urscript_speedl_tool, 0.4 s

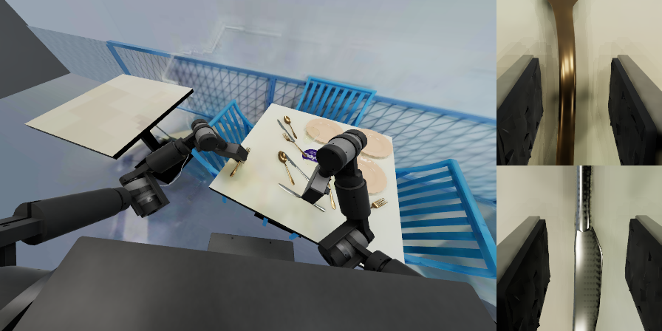R 245 541 235, 0 100 0, -56 0 -83, 27. L -40 582 435, 40 89 21, 85 -28 -44, 25. Base. Head 6 54. Camera 603, 0 82 57, 100 0 0

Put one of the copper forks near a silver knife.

speedl(in_tool([0.000, 0.000, 0.000, 0.00, 0.00, 0.00]), a=5) # right
rq_move(179) # right
speedl(in_tool([0.004, 0.000, -0.004, 0.00, 0.02, 0.01]), a=5) # left
rq_move(180) # left
set_base([0.000, 0.000, 0.000])
set_head([0.00, 0.00])
